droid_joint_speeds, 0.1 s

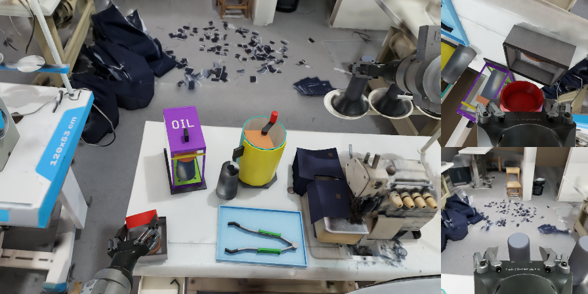R joints 6 34 -45 107 107 -26 54, 660 -242 363, 83 1 -56, 1 -100 0, 75. L joints 92 -17 13 -112 99 41 17, 386 310 96, 90 -16 -40, -3 90 -43, 76. Camera 10 200 854, 62 -10 -78, -6 -99 8

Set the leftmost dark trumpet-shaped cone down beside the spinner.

[0.00, 0.00, 0.00, 0.00, 0.00, 0.00, 0.00, 0.30, -0.01, 0.01, -0.01, 0.00, 0.00, -0.02, 0.00, 0.65]
